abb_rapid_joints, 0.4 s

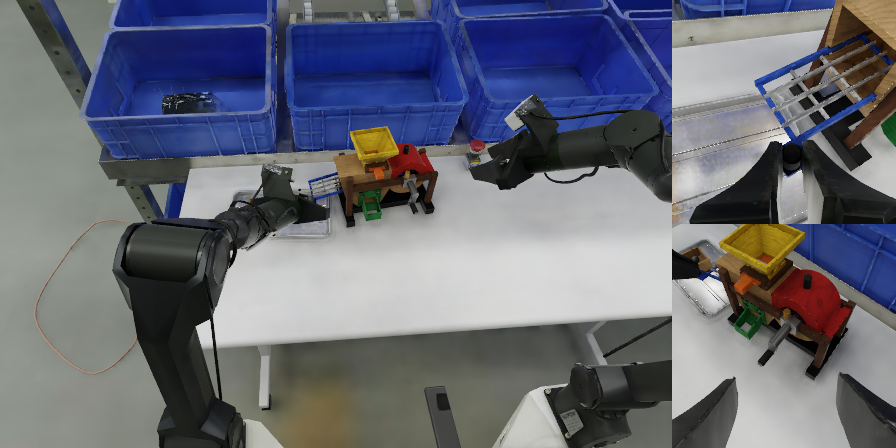R joints -7 77 -63 49 52 -70, 357 -193 251, 56 53 -64, 68 -73 0, 59. L joints -15 106 -51 48 -23 -47, 443 127 94, 71 -45 -54, -43 -88 17, 11. Camera -137 126 733, 62 -7 -78, -11 -99 0
T_ROB_R: MoveAbsJ [-6.7,76.8,-62.5,49.2,51.5,-69.9], vmax, fine, tool0;
T_ROB_R: g_MoveTo 58.6;
T_ROB_L: MoveAbsJ [-14.5,105.9,-50.5,47.7,-23.1,-47.3], vmax, fine, tool0;
T_ROB_L: g_MoveTo 11.1;

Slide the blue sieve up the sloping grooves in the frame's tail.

T_ROB_R: g_MoveTo 59.6;
T_ROB_L: MoveAbsJ [-15.4,105.9,-50.4,46.0,-23.2,-46.3], vmax, fine, tool0;
T_ROB_L: g_MoveTo 0.0;
